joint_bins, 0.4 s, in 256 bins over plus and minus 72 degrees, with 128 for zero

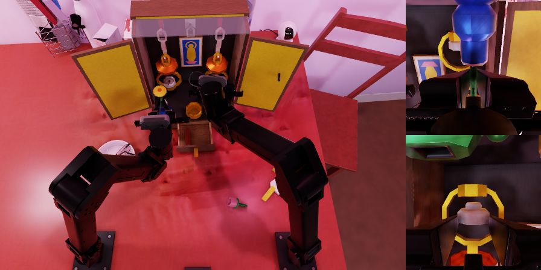R joints 32 120 83 13 32 14, 532 -60 154, 94 -1 -35, 2 100 1, 40. L joints -37 113 47 66 -42 0, 448 115 151, 100 10 0, -10 100 0, 9. Camera -5 -4 861, 43 -2 -90, 0 -100 2

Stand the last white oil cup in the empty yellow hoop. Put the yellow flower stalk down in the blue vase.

127 131 131 129 127 128 0 128 128 128 128 128 128 0
